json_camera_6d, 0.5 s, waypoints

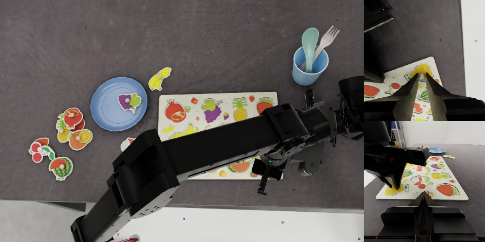R 229 22 848, -87 15 46, 1 -94 34, 0. L 194 95 820, 11 34 93, -36 89 -28, 17. Camera 842, -13 -33 -93
{"right": {"position": [0.229, 0.022, 0.848], "rotation": [-0.486, -0.301, -0.820, 0.014, -0.941, 0.338], "gripper": 0.000}, "left": {"position": [0.194, 0.095, 0.820], "rotation": [0.928, 0.300, -0.223, -0.355, 0.891, -0.282], "gripper": 0.017}}

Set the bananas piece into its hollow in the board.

{"right": {"position": [0.232, 0.024, 0.855], "rotation": [-0.522, -0.303, -0.797, 0.023, -0.939, 0.342], "gripper": 0.000}, "left": {"position": [0.179, 0.073, 0.790], "rotation": [0.933, 0.284, -0.222, -0.341, 0.896, -0.286], "gripper": 0.023}}
